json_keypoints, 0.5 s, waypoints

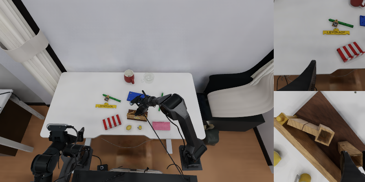R 314 -39 67, 13 12 -98, 67 -74 0, 21. L 88 313 356, 76 -4 -65, -2 -100 4, 100. Camera -135 -16 1090, 52 1 -85, 1 -100 -1
{"right": {"points": [299.0, -53.0, 185.4, 300.7, -23.8, 67.3, 328.0, -53.9, 67.2]}, "left": {"points": [-2.6, 318.2, 434.0, 87.0, 253.2, 358.3, 89.5, 372.8, 353.3]}}

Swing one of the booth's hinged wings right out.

{"right": {"points": [306.4, -67.4, 185.8, 318.2, -41.9, 67.4, 331.0, -79.8, 67.3]}}
